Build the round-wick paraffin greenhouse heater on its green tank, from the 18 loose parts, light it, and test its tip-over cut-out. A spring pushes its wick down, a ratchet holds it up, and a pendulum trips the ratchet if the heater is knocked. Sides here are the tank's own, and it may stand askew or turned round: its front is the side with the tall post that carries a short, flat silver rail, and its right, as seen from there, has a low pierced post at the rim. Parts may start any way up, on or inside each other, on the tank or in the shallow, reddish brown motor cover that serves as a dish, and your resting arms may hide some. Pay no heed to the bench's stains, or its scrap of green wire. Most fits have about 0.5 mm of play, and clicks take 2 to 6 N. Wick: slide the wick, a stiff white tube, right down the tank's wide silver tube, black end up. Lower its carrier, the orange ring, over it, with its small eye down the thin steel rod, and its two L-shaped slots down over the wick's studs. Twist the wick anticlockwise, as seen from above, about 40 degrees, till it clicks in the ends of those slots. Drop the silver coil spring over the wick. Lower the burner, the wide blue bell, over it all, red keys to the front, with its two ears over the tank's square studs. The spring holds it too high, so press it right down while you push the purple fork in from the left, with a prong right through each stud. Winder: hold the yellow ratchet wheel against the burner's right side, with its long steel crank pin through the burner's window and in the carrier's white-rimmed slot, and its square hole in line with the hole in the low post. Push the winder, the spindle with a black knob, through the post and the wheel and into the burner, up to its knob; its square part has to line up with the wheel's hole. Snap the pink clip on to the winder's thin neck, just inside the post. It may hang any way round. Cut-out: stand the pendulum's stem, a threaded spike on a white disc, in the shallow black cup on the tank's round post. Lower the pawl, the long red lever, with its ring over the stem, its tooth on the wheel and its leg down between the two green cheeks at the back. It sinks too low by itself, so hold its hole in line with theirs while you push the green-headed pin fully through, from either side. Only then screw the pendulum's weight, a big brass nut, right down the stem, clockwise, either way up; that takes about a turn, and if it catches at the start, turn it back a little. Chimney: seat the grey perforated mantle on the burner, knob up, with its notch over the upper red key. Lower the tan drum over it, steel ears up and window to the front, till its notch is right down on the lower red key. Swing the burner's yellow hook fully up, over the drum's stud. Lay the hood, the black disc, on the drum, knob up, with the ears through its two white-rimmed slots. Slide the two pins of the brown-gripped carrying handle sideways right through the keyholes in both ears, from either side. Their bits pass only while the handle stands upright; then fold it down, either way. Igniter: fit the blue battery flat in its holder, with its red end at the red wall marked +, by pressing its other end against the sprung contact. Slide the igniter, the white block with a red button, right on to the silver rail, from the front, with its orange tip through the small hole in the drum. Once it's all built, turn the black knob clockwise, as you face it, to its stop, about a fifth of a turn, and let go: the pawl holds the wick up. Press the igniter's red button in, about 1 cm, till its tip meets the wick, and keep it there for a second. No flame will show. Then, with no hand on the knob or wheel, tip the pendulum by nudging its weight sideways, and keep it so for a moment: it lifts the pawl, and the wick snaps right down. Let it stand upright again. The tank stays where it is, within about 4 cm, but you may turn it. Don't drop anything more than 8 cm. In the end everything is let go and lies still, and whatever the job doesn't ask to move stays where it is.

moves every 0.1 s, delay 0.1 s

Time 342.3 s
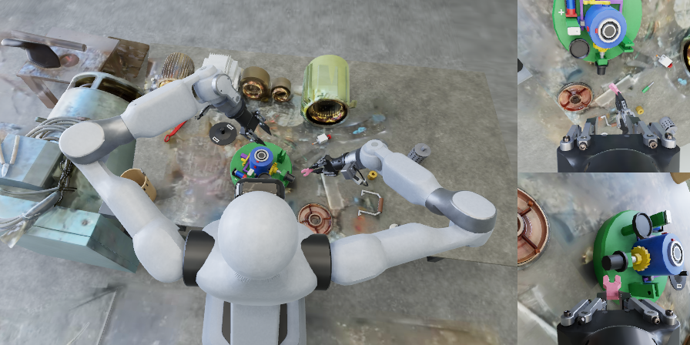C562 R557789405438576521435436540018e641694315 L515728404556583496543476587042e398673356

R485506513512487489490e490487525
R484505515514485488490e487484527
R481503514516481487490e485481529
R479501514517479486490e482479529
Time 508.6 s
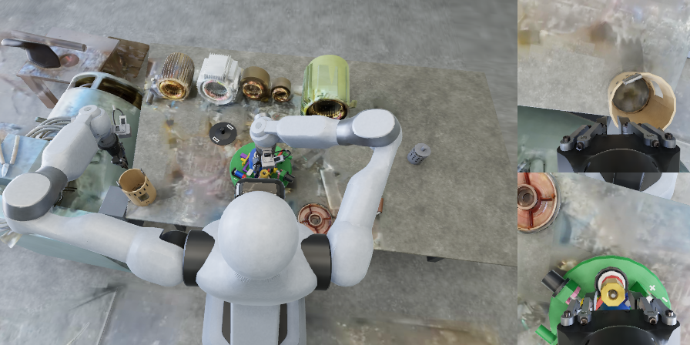C562 R510789396499600497403498476046e588673369 L377780399500600500520500402016e372677317

hold
R500500499500499500460
R500500499500499500460
R500500499500523500466
R500500499500547500466
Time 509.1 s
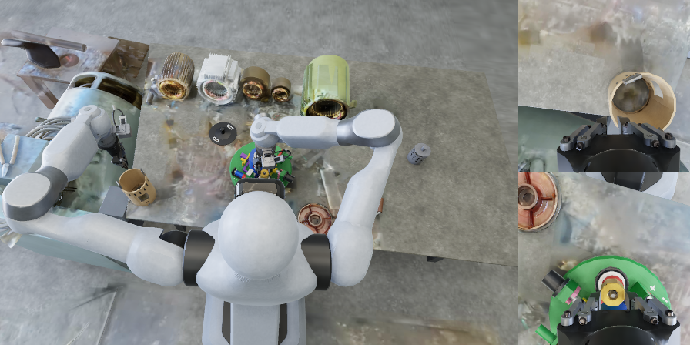C562 R510789397498600498400498491034e588673369 L377780399500600500520500402016e372677317

R500500500499553500466
R499501500499552500490
R499501500500552500490
R500501500500553500490
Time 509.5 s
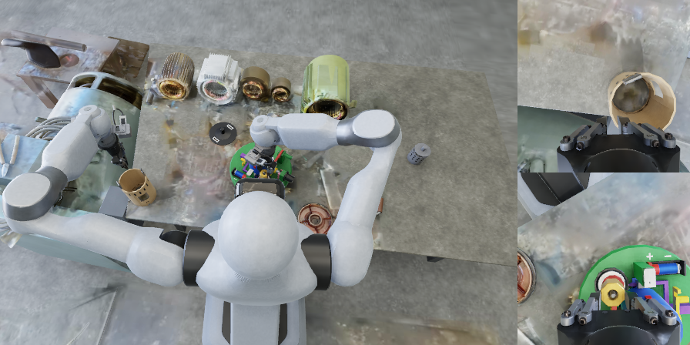C562 R510789399498600499419499558034e587673369 L377780399500600500520500402016e372677317

R499501500500553500490e485474496
R499501500500553501490e446426485
R502501502501534498490e452438487
R507501504502521497490e468462490
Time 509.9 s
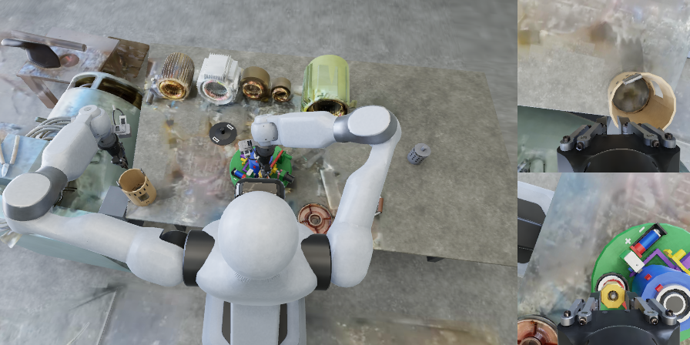C562 R509789400495600499470499596034e583667368 L377780399500600500520500402016e372677317

R508501504502507497490e486485495
R507502503
R504502502
R504502502
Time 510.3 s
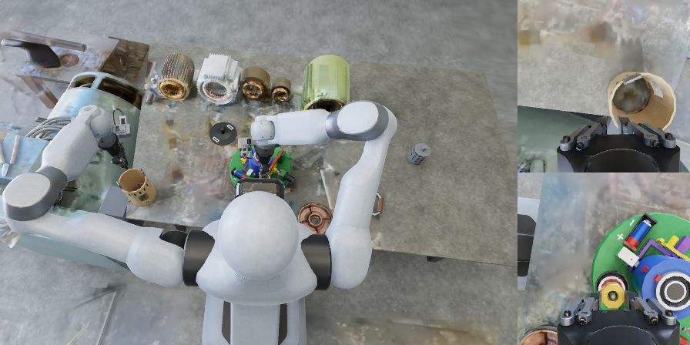C562 R510789400496600501482499598034e576658365 L377780399500600500520500402016e372677317

R504502502
R504502502
R502500501500500502490
R500499500500500504490
R500499501500500507490e505490493
R499500501499500510490e507489491
R503500501500500505490
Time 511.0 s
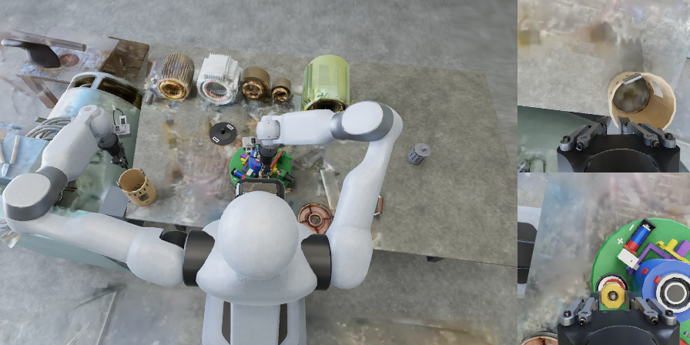C562 R510789400488599500482498598034e579657364 L377780399500600500520500402016e372677317

R502500501
hold
Re496495498
Re496495498
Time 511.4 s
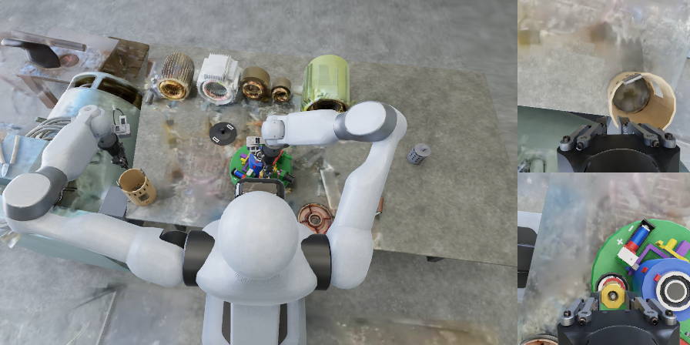C562 R511789400485599500482498598034e580656363 L377780399500600500520500402016e372677317

hold
R500499501500500500516
R500499501500500500516
R500500501500500500514
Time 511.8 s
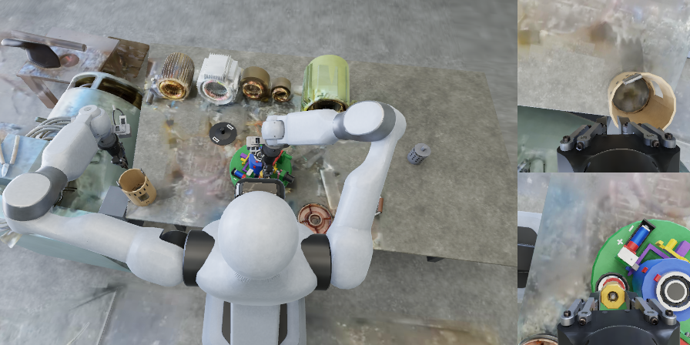C562 R511789400485599500482498598045e579655363 L377780399500600500520500402016e372677317

R500500500500500500505
hold
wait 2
R502480500
R505460501
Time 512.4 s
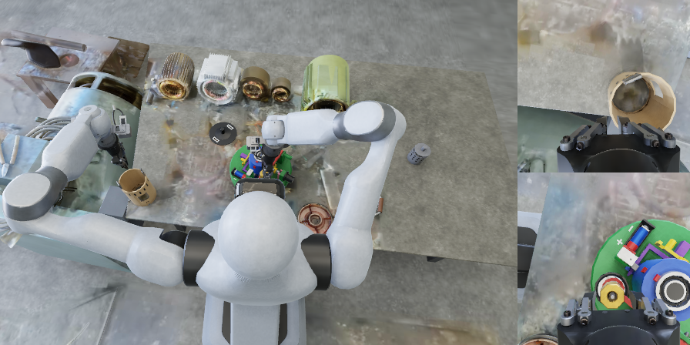C562 R511788400485599499482498598050e579654362 L377780399500600500520500402016e372677317

R503470504
R501491502e498491493
Re496496498
hold
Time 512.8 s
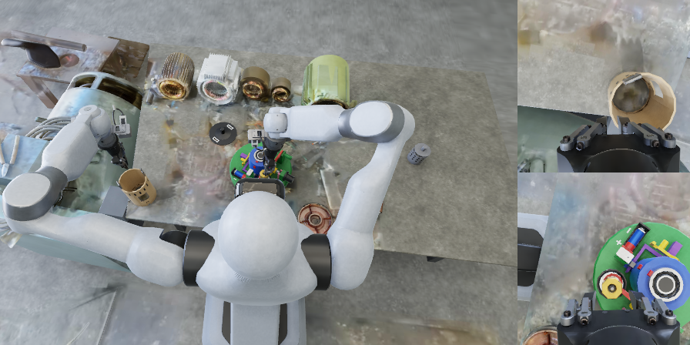C562 R512779400485599500482498598050e580648358 L377780399500600500520500402016e372677317

hold
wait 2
R500496509502503502500e506500498
R502484532507510508500e521499492
R510468560513520514500e538500484
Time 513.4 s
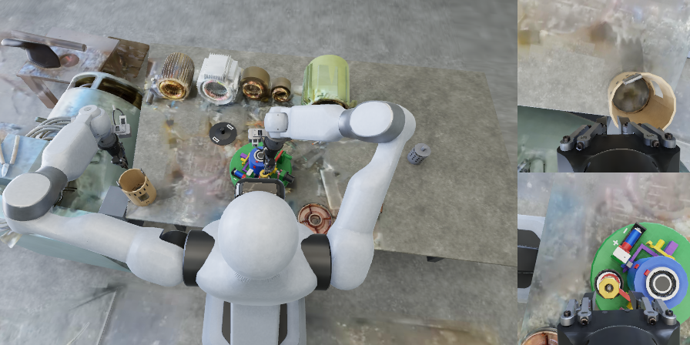C562 R512777404482598503486494599050e583648356 L377780399500600500520500402016e372677317

R524452582517528518500e550501476
R541442589519532520500e555505471
R558439586519533519500e555509467
R567444572516531516500e548512468
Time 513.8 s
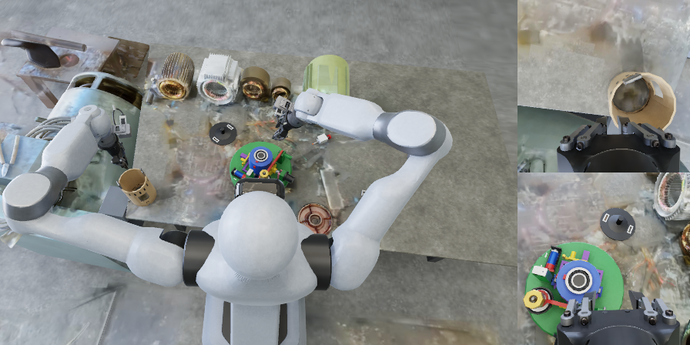C562 R526756437466586538531472591050e601649347 L377780399500600500520500402016e372677317

R562456552512526513500e537511474
R542473529507516508500e522508483
R517490510503506503500e509504493
R503498502
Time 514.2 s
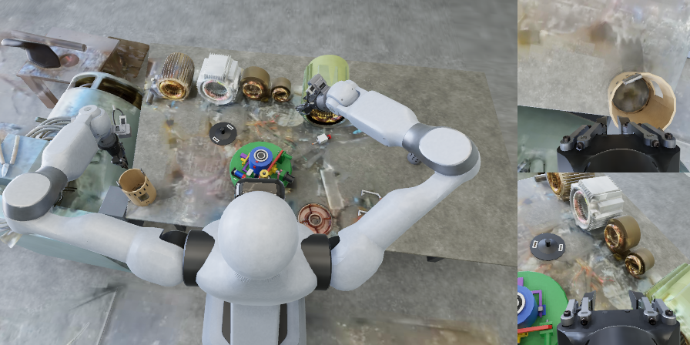C562 R548741455469573561561466572050e615653337 L377780399500600500520500402016e372677317

hold
hold
hold
R505499507500503502500e501503502
R520500524501511506500e506513505
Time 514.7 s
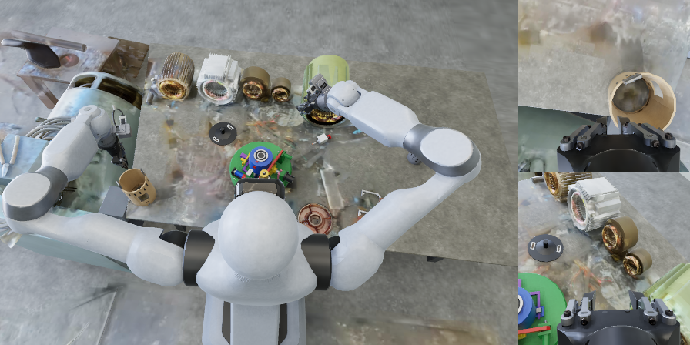C562 R548740455469573561562466571050e616654337 L377780399500600500520500402016e372677317

R547504545502522511500e513526509
R579513556501533515500e518537509
R613526556500542516500e521546508
R644544541497549515500e523551504
